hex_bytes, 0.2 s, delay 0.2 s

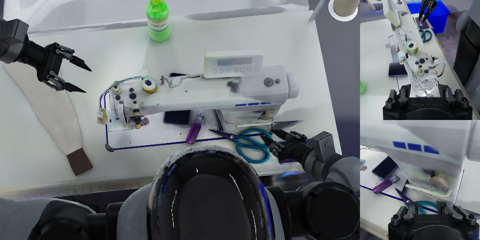R 244 1149 258, -44 73 52, 86 17 48, 35. L -228 964 349, 64 76 -14, -19 -1 -98, 55. Camera 1259, 0 97 25, 100 0 0

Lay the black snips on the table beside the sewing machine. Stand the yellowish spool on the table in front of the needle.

7DC79986B7F281A845A858567C084279A80B89479E
